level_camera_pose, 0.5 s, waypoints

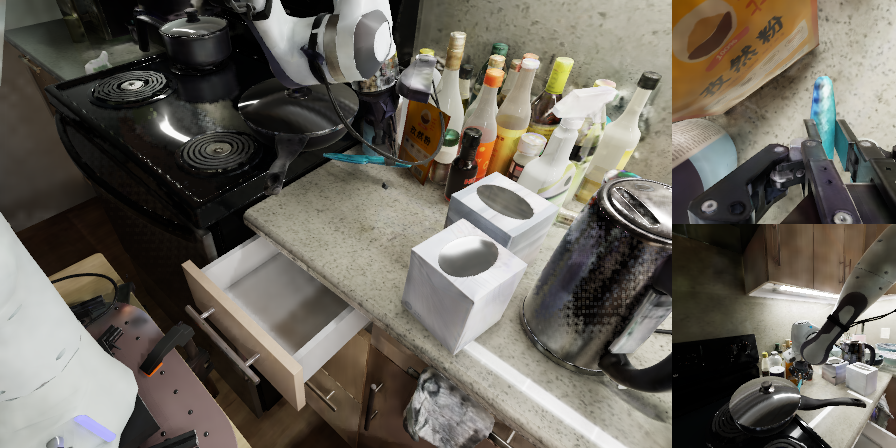R 114 469 709, 25 97 2, -23 8 -97, 19. Camera 534, 0 68 73, 100 0 0
R528617427525597502477508403019

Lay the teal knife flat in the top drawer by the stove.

R509623391516599498453506412000
